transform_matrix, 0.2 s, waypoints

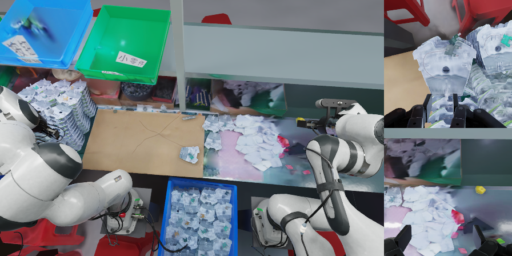R 346 -438 393, 48 0 -88, 1 -100 1, 90. L 265 739 224, -7 1 -100, 23 97 -1, 34. Camera -49 31 1155, 40 3 -91, 8 -100 0
right matrix: 0.876 0.010 0.481 0.346 0.013 -1.000 -0.003 -0.438 0.481 0.009 -0.876 0.393; gripper: 0.090
left matrix: -0.970 0.232 -0.068 0.265 0.232 0.973 0.011 0.739 0.069 -0.005 -0.998 0.224; gripper: 0.034

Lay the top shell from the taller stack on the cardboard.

right matrix: 0.906 0.104 0.410 0.341 0.115 -0.993 -0.003 -0.402 0.407 0.050 -0.912 0.368; gripper: 0.076
left matrix: -0.978 0.198 -0.061 0.273 0.197 0.980 0.013 0.743 0.063 0.001 -0.998 0.189
